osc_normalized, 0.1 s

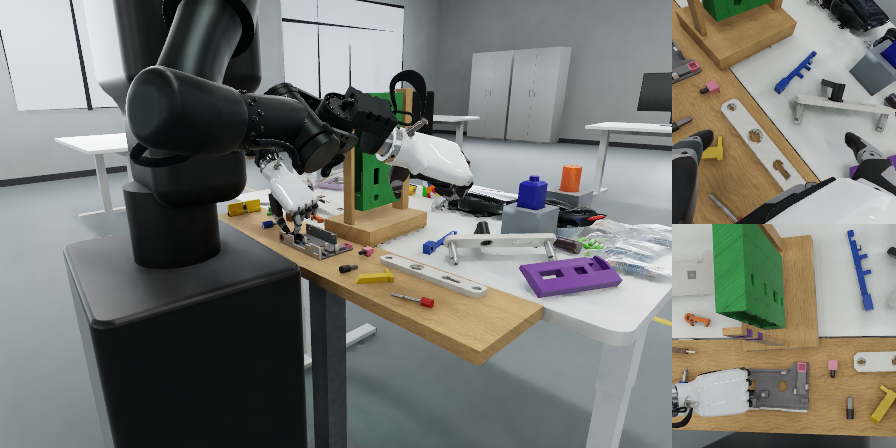R 326 -274 187, 53 47 -70, 80 -55 24, 105, tips -1 73 202, -3 198 213, -13 120 143, -34 125 145, -52 130 146. L 240 84 20, 0 0 -100, 9 -100 0, 14, tips 11 118 204, 12 153 208, 20 120 144, 41 126 145, 59 131 145. Camera -231 -769 348, 55 78 -30, 81 -58 -1

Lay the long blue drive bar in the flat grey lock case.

[0.000, 0.000, 0.000, 0.000, 0.000, 0.000, -1.00, 0.000, 0.000, 0.000, 0.000, 0.000, 0.000, 0.000, 0.000, 0.000, 0.000, 0.000, 0.000, 0.000, 0.000, 0.000, 0.010, -0.018, 0.000, -0.002, 0.002, -0.100, 1.00, 0.000, 0.000, 0.000, 0.000, 0.000, 0.000, 0.000, 0.000, 0.000, 0.000, 0.000, 0.000, 0.000, 0.000, 0.000]
